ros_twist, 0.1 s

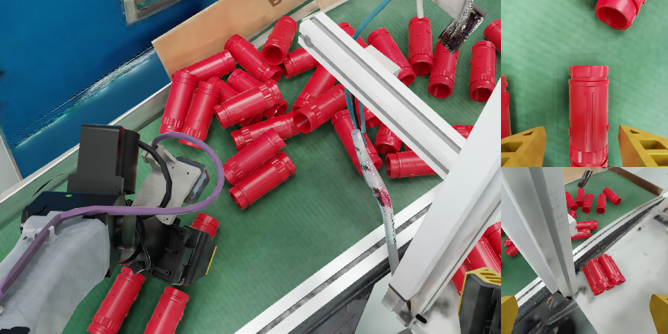R 267 -212 311, 84 -1 -54, -2 -100 -1, 93. L 406 105 49, 34 -34 -88, -42 -89 18, 49. Camera 76 4 777, 52 3 -85, 5 -100 0

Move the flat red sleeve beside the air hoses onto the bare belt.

right_twist: {linear: {x: 0.000, y: 0.000, z: 0.000}, angular: {x: 0.00, y: 0.00, z: 0.00}}
right_gripper: {position: 0.093}
left_twist: {linear: {x: -0.133, y: 0.062, z: 0.207}, angular: {x: 0.25, y: -0.33, z: 0.43}}
left_gripper: {position: 0.049}
